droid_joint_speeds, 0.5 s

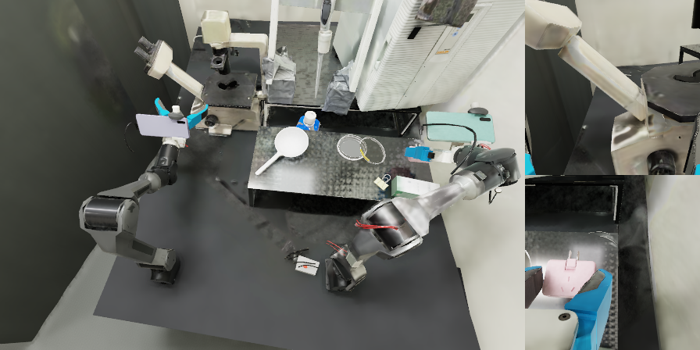R joints -59 85 -83 40 68 73, 334 -524 227, 65 -9 -76, -10 -99 3, 66. L joints 0 89 -37 -4 -49 147, 539 272 203, 100 2 -3, 1 -100 -10, 157. Camera -157 -34 921, 49 1 -87, 4 -100 1

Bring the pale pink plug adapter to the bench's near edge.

[-0.06, -0.09, -0.05, -0.16, 0.01, 0.35, 0.84, 0.00, 0.00, 0.00, 0.00, 0.00, 0.00, 0.00]
